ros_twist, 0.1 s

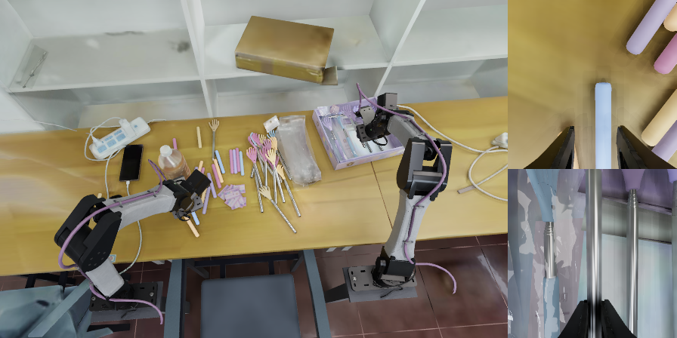R 521 -460 56, 40 10 -91, 21 -98 -2, 8. L 286 218 36, 29 15 -94, 39 -92 -3, 28. Camera -85 -15 974, 47 -1 -88, -7 -100 -2

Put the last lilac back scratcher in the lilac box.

right_twist: {linear: {x: -0.002, y: 0.001, z: -0.039}, angular: {x: 0.00, y: 0.00, z: 0.00}}
right_gripper: {position: 0.000}
left_twist: {linear: {x: -0.007, y: 0.008, z: -0.030}, angular: {x: 0.01, y: 0.01, z: -0.02}}
left_gripper: {position: 0.028}
